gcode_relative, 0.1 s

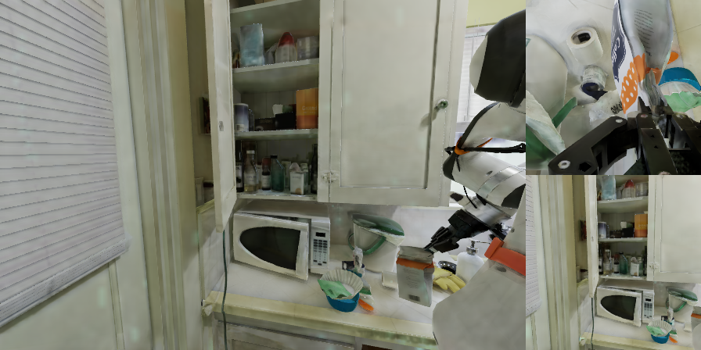R 246 -407 225, 55 22 -81, -39 92 -2, 13. Camera 14 369 550, 85 -51 -11, -52 -86 -1

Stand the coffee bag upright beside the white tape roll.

G91 G1 X0.3 Y0.0 Z-8.9 A0.1 B0.1 C0.1 S0.0
